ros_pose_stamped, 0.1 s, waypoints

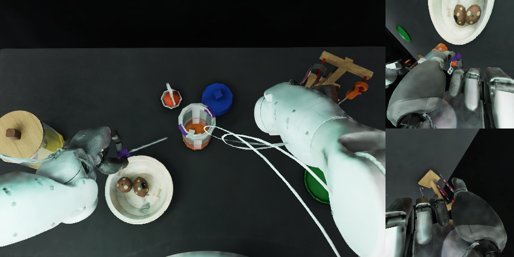R 526 -268 149, 42 2 -91, 28 95 15, 60, tips -60 -56 201, -57 -128 201, -26 -72 102, -8 -80 92, 10 -87 83. L 386 176 150, -9 -34 -94, 87 43 -24, 12, tips -40 87 189, -42 109 190, -23 77 100, -6 82 91, 13 89 80. Camera 243 18 951, 24 -1 -97, -3 -100 0
right_pose: {position: {x: 0.5260, y: -0.2677, z: 0.1494}, orientation: {x: 0.156, y: 0.964, z: 0.043, w: 0.212}}
right_gripper: {position: 0.0604}
right_thumb: {thumb_x: -0.0604, thumb_y: -0.0557, thumb_z: 0.2011}
right_index: {index_x: -0.0572, index_y: -0.1283, index_z: 0.2012}
right_middle: {middle_x: -0.0260, middle_y: -0.0717, middle_z: 0.1023}
right_ring: {ring_x: -0.0081, ring_y: -0.0798, ring_z: 0.0917}
right_little: {little_x: 0.0098, little_y: -0.0872, little_z: 0.0829}
left_pose: {position: {x: 0.3863, y: 0.1759, z: 0.1498}, orientation: {x: 0.504, y: 0.845, z: -0.173, w: 0.049}}
left_gripper: {position: 0.0121}
left_thumb: {thumb_x: -0.0403, thumb_y: 0.0871, thumb_z: 0.1888}
left_index: {index_x: -0.0420, index_y: 0.1090, index_z: 0.1903}
left_middle: {middle_x: -0.0229, middle_y: 0.0772, middle_z: 0.1002}
left_ring: {ring_x: -0.0056, ring_y: 0.0824, ring_z: 0.0906}
left_little: {little_x: 0.0133, little_y: 0.0888, little_z: 0.0802}

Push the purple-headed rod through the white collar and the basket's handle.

right_pose: {position: {x: 0.5255, y: -0.2677, z: 0.1502}, orientation: {x: 0.156, y: 0.963, z: 0.042, w: 0.214}}
right_gripper: {position: 0.0620}
right_thumb: {thumb_x: -0.0603, thumb_y: -0.0564, thumb_z: 0.2011}
right_index: {index_x: -0.0567, index_y: -0.1271, index_z: 0.2011}
right_ring: {ring_x: -0.0082, ring_y: -0.0799, ring_z: 0.0916}
left_pose: {position: {x: 0.3645, y: 0.1535, z: 0.1582}, orientation: {x: 0.416, y: 0.879, z: -0.226, w: 0.054}}
left_gripper: {position: 0.0000}
left_thumb: {thumb_x: -0.0404, thumb_y: 0.0869, thumb_z: 0.1889}
left_index: {index_x: -0.0420, index_y: 0.1088, index_z: 0.1902}
left_middle: {middle_x: -0.0230, middle_y: 0.0773, middle_z: 0.1001}
left_ring: {ring_x: -0.0057, ring_y: 0.0824, ring_z: 0.0905}
